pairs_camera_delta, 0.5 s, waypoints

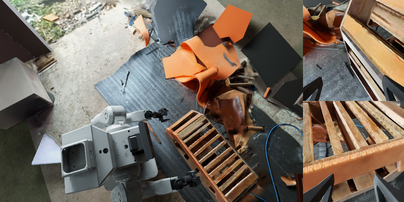R 370 586 1203, 89 -3 46, 22 91 -36, 55. L 161 135 1478, 88 6 47, 9 96 -28, 81. Camera 1896, 0 -35 -94

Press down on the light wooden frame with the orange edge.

R: position x=+40 y=+19 z=-26 rotation rx=+0.4 ry=-2.8 rz=+1.9 grip=-27 | L: position x=-31 y=+26 z=+56 rotation rx=+1.6 ry=-2.1 rz=+10.7 grip=-7
